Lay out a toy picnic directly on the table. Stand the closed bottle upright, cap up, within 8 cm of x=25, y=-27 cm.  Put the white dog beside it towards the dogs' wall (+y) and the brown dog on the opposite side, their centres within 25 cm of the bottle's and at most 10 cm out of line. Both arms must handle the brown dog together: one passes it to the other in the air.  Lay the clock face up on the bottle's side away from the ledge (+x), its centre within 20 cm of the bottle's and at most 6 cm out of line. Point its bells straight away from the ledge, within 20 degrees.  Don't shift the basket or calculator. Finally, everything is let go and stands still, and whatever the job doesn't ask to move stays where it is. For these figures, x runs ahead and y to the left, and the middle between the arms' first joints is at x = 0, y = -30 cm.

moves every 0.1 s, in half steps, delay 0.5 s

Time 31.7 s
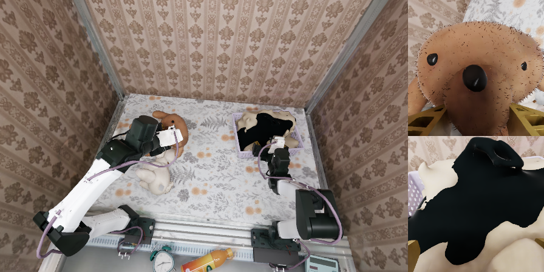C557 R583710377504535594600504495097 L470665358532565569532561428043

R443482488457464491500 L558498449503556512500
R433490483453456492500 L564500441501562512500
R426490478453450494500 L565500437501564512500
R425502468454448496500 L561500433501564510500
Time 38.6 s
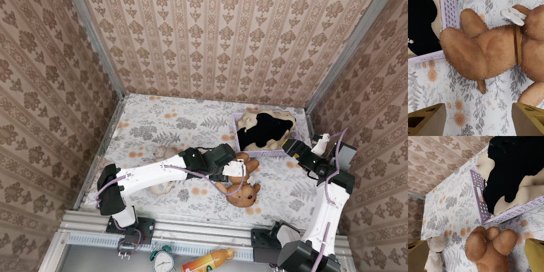C557 R589671348463552577571569487082 L530691337548580537502541409057

R502512504 L534506529504464474505
R502512504 L530504528506472477505
R502512504 L530506526507476481500
R502512504 L528508524505480484500
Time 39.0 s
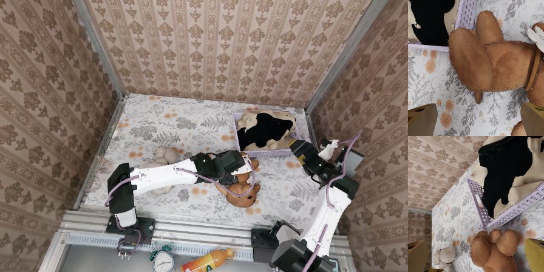C557 R593671347467550580562576479082 L536695340544577547530537412072

R502512504 L526508520505482486500
R502512504 L526502520505486488500
R502512504 L524500520505488488500
R502510502 L524502522505490490500
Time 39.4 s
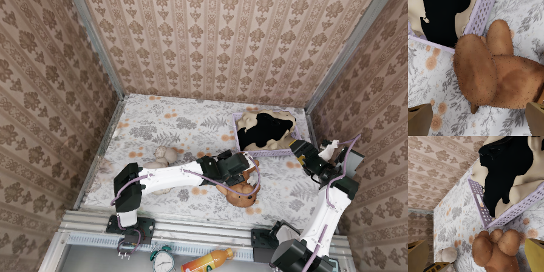C557 R593671347467549580561576478082 L539697343542573554546534418079

R502504502 L520504523505492490500
L518502521505492492500
L515498517505492492500
L513498513506492494500
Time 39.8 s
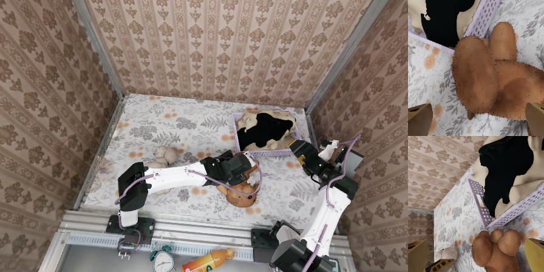C557 R593672347466549580561577478082 L541700344541572556551532420079

L511496513506492494500
L511496513506492494500
L509496515506492494500
L509496515506492494500
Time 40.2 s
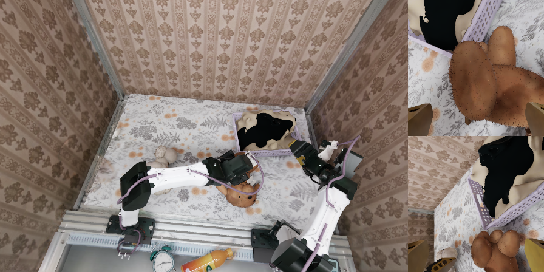C557 R593672347466548581560577479082 L543701345542572556552532420079

L509496515506492494500
L509496515506492494500
L509496515506492494500
L509498513506494494500
L507498508504496496500
L502498504
hold
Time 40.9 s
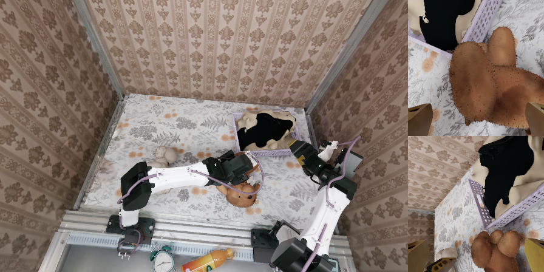C557 R593672347466548581560577479082 L543701345542571556552532421079

hold
hold
L509512513502500496500
L516522527505500492500
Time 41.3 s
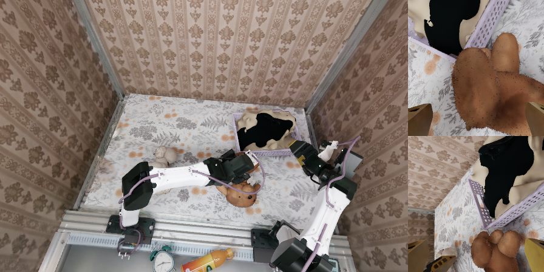C557 R593672347466548581560577479082 L544701346542569559555532423079

L521532535505502492500
L517542537504502496500
L514544529
L516542521500508502500
L517538515500510504500
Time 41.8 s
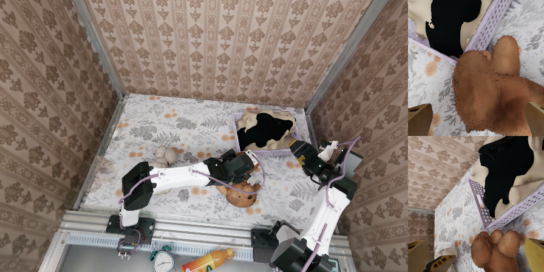C557 R593672347466548581560577479082 L545700347543568559556532423079

L517532515500510502500
L515524509500510502500
L517518507498510502500
L518514505498510500500
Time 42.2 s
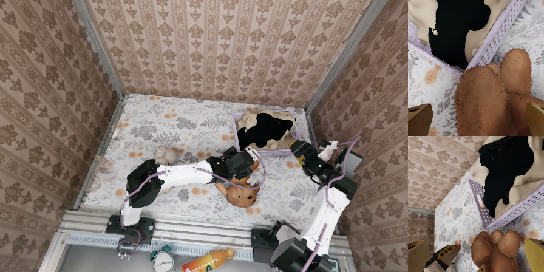C557 R593672347466548581560577479082 L548704353544564562560531426079

L519514507498510500500
L514512505498510500500
L514510505498510500500
L517510507498510500500
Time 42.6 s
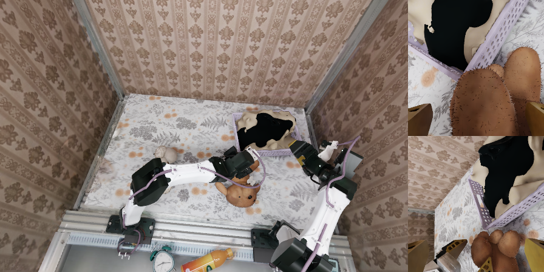C557 R593672347466548581560577479082 L549709356543564563559532426079

L519512507498510500500
L516512505498510502500
L512508499498510502500
L510504497498510502500
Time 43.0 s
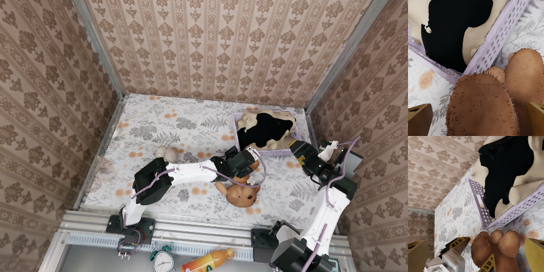C557 R593672347466548581560577479082 L550711357544565563559532426079

L508502495498510500500
L508502495498510500500
L508502495498510502500
L508504495498510502500
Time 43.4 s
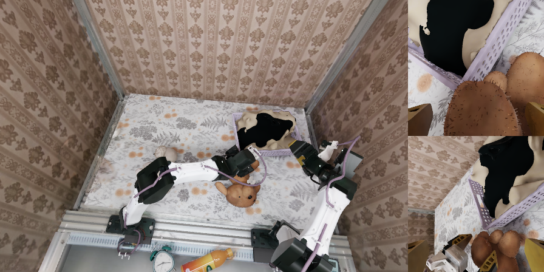C557 R593672347466548581560577479082 L552712359544564563560532426079

L508504495498510502500
L508504495498510502500
L508504495498510502500
L508504495498510502500
L506504496498508502500
L504504498
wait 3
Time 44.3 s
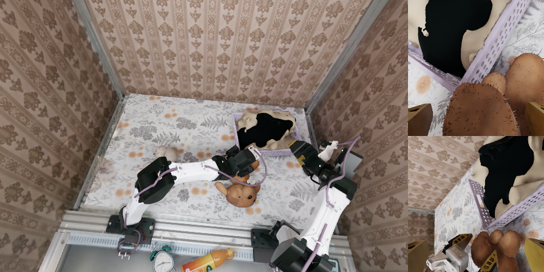C557 R593672347466548581560577479082 L552712359545564562558532425079

hold
hold
hold
L500500500500500500493
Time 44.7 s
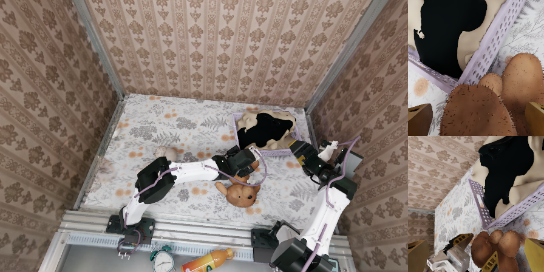C557 R593672347466548581560577479082 L553712359546565561556532424079

L500500500500500500493
L500500500500500500486
L500500500500500500486
L500500500500500500486
L500500500500500500486
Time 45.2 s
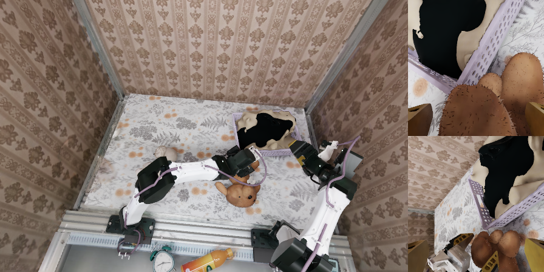C557 R593672347466548581560577480082 L553712359546565560556532423077

L500500498500500500486
L500500498500500500486
L500500498500500500486
L500500498500500500493
